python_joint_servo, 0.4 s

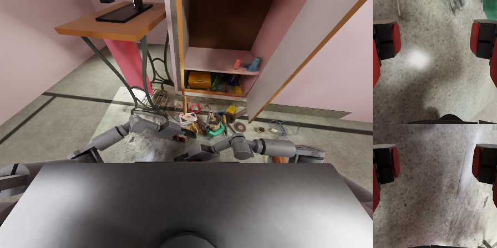R joints 134 -71 1 99 61 -44 69, 306 44 130, -10 66 -75, -5 75 66, 106. L joints -109 -82 144 -86 -44 55 -49, 508 -16 130, 10 -68 -73, -1 -73 68, 106. Torso joints 10. Base. Camera 139 1 931, 54 0 -84, 0 -100 0
right.servo_j([2.346, -1.231, 0.014, 1.723, 1.070, -0.767, 1.201])
right.gripper.move(0.106)
left.servo_j([-1.907, -1.435, 2.517, -1.502, -0.772, 0.960, -0.860])
left.gripper.move(0.106)
torso.move(0.010)
base.move(0.000, 0.000, 0.000)

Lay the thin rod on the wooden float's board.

finish()
